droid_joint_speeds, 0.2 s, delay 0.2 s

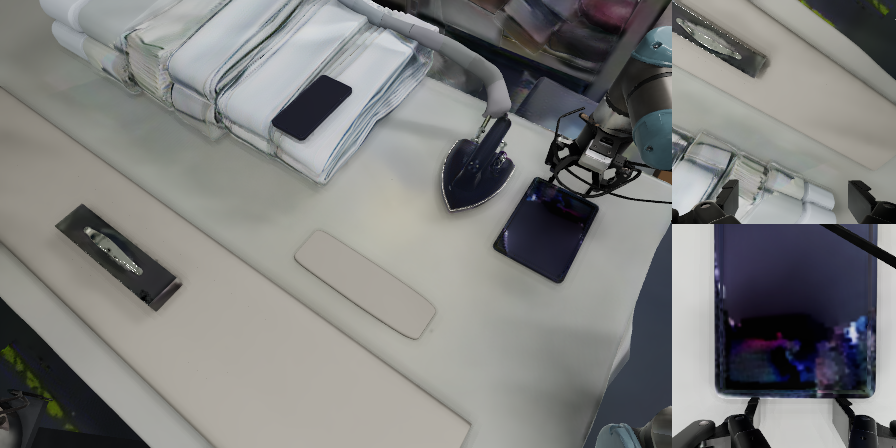R joints 82 -67 115 -137 -90 25, 537 -459 11, -1 0 -100, 54 84 0, 62. L joints 72 -126 112 -104 -81 -15, 380 582 430, 49 1 -87, -1 100 1, 88. Camera 20 -53 686, 51 7 -85, 7 -100 -4

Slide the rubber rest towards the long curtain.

[0.05, -0.06, 0.10, -0.04, 0.00, -0.02, 0.29, 0.00, 0.00, 0.00, 0.00, 0.00, 0.00, 0.00]
